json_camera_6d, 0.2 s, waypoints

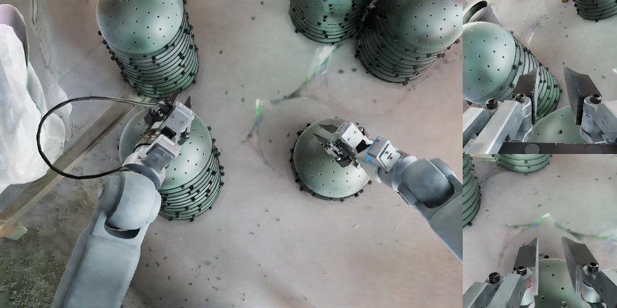R 201 -52 1162, -54 -37 76, 62 -78 6, 24. L -100 -121 1052, 23 -67 70, 79 55 26, 24. Camera 1332, 0 -25 -97
{"right": {"position": [0.201, -0.052, 1.162], "rotation": [-0.571, -0.502, -0.650, 0.620, -0.782, 0.061], "gripper": 0.024}, "left": {"position": [-0.100, -0.121, 1.052], "rotation": [0.562, -0.494, -0.663, 0.793, 0.548, 0.264], "gripper": 0.024}}

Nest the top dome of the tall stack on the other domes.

{"right": {"position": [0.169, -0.073, 1.159], "rotation": [-0.560, -0.490, -0.669, 0.628, -0.777, 0.043], "gripper": 0.024}, "left": {"position": [-0.130, -0.144, 1.061], "rotation": [0.547, -0.527, -0.650, 0.803, 0.549, 0.231], "gripper": 0.024}}
